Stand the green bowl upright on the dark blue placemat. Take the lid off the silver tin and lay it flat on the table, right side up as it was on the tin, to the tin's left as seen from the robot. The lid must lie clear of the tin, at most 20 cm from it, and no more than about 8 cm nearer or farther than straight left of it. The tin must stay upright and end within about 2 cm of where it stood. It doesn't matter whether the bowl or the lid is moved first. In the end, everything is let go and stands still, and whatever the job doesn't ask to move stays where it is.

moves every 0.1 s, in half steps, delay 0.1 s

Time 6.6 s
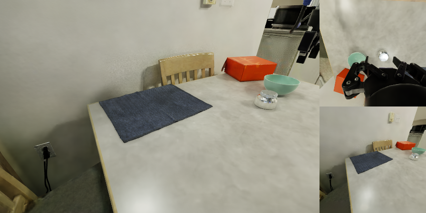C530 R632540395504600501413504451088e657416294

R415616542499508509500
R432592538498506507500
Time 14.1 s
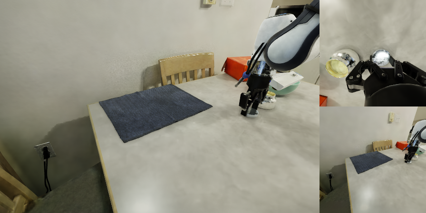C530 R591587386501600499412501452063e631438317

R485504507503506503525
R487504506503504501525
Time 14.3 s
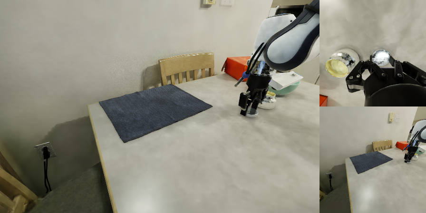C530 R591587387501600499412500453067e631438317

R490504503501502502517
R496504501500502500508
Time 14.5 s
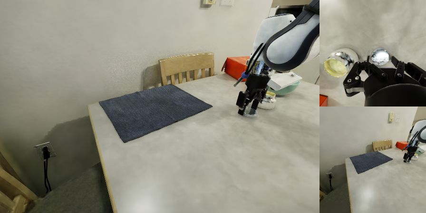C530 R590587387500600500411500454084e631439318

R499502503
hold
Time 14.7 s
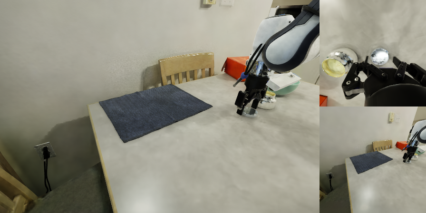C530 R589588387500600500411500454088e630439318

hold
hold
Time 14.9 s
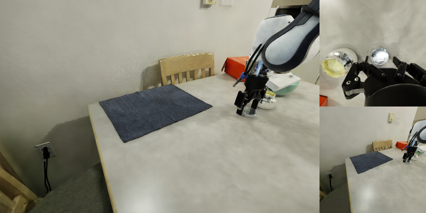C530 R589588387500600500411500454088e630439318

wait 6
R504464499
R504428499
R513380502499506503460
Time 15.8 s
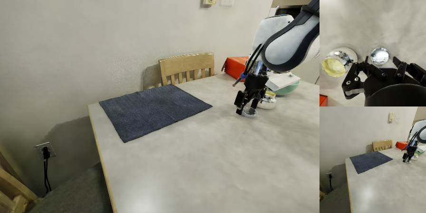C530 R589587388500600500411500454088e631439318

R523340501499514503460
R558332511497526505464
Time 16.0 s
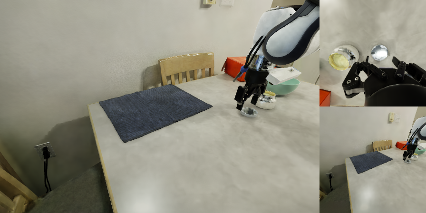C530 R589580390500600501410500455080e633436315

R590340518496534508474
R628386527496538508484
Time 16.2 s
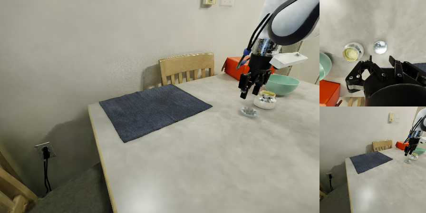C530 R592568393499600502408500461060e637430311

R647428533495542510494
R652472538493542511500
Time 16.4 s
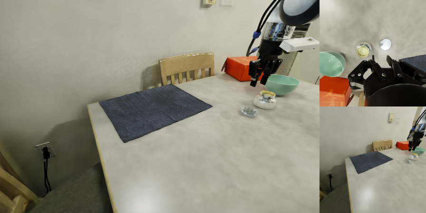C530 R602558398498600502405499470048e643426308

R649496541493542513500
R644508545494538514500
